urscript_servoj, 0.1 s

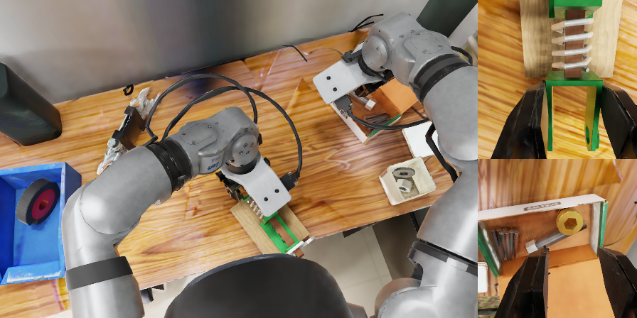R joints -105 -62 127 36 33 -13 51, 363 -268 93, 21 -4 -98, 95 23 19, 38. L joints -105 19 -105 21 -26 -8 -66, 236 -44 50, -23 -8 -97, -37 93 1, 38. Camera 87 15 698, 30 -8 -95, -27 -96 0
servoj([-1.8302, -1.0885, 2.2174, 0.6258, 0.5732, -0.2201, 0.8901]) # right
rq_move(133) # right
servoj([-1.8326, 0.3374, -1.8405, 0.3694, -0.4517, -0.1435, -1.1481]) # left
rq_move(133) # left

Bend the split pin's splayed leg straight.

servoj([-1.8659, -1.1229, 2.2351, 0.5294, 0.5148, -0.2231, 0.8554]) # right
rq_move(136) # right
servoj([-1.8498, 0.3796, -1.8347, 0.2634, -0.5477, 0.1143, -1.0729]) # left
rq_move(255) # left
